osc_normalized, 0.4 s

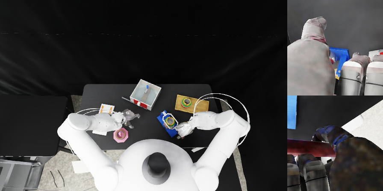R 270 -227 63, -6 2 -100, 21 -98 -3, 0, tips -33 -97 186, -33 -100 187, -18 -80 94, 2 -80 88, 23 -81 82. L 372 130 101, -10 -18 -98, 88 -47 0, 76, tips -51 59 197, -50 148 197, -17 77 97, 3 78 92, 24 78 85. Camera 8 50 1295, 45 1 -90, 0 -100 -1

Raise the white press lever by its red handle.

[0.004, 0.004, 0.075, 0.002, -0.018, 0.000, 1.00, 0.000, 0.000, 0.000, 0.000, 0.000, 0.000, 0.000, 0.000, 0.000, 0.000, 0.000, 0.000, 0.000, 0.000, 0.000, 0.000, 0.000, 0.000, 0.000, 0.000, 0.000, -0.64, 0.000, 0.000, 0.000, 0.000, 0.000, 0.000, 0.000, 0.000, 0.000, 0.000, 0.000, 0.000, 0.000, 0.000, 0.000]
